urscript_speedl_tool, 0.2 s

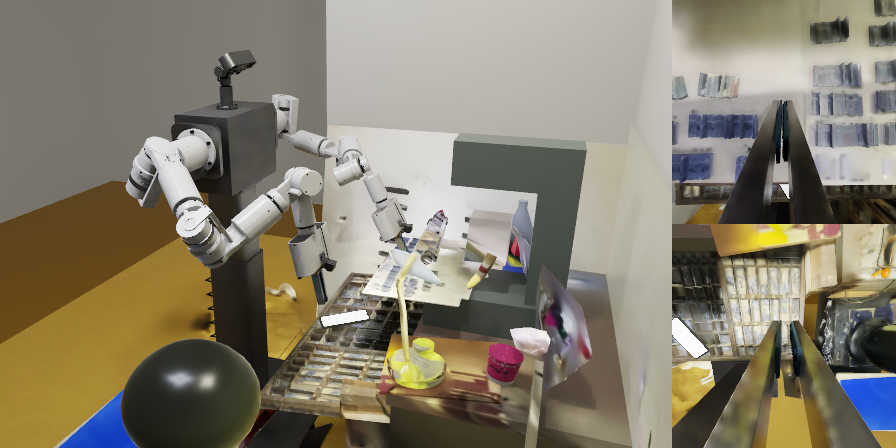R -35 700 1362, 19 98 -8, -35 0 -94, 8. L 221 724 1676, 42 89 -16, -35 -1 -94, 1. Camera 742, 0 34 94, 100 0 0

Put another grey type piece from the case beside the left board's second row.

speedl(in_tool([0.000, 0.000, 0.000, 0.00, 0.00, 0.00]), a=5) # right
rq_move(239) # right
speedl(in_tool([-0.001, 0.003, 0.004, 0.00, 0.00, 0.00]), a=5) # left
rq_move(255) # left
